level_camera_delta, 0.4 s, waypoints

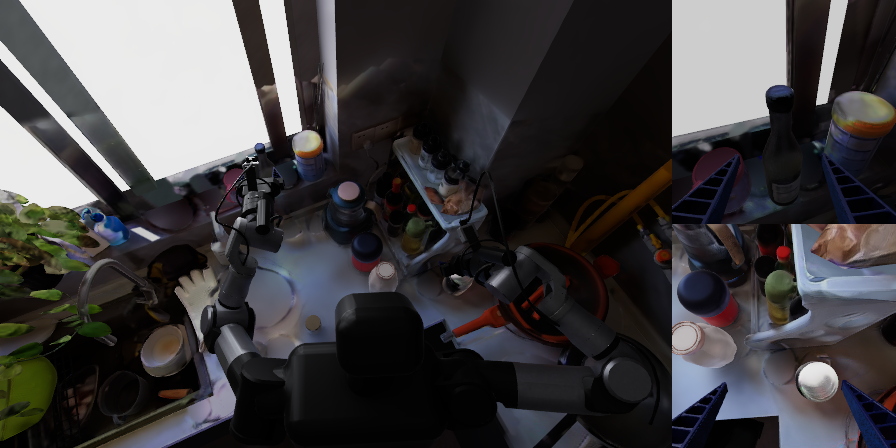R 326 1041 455, -19 81 56, 94 -1 35, 103. L -251 961 712, -10 26 96, 99 0 10, 75. Camera 1352, -2 88 48, 100 2 0

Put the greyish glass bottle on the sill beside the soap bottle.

L493519572500500500499
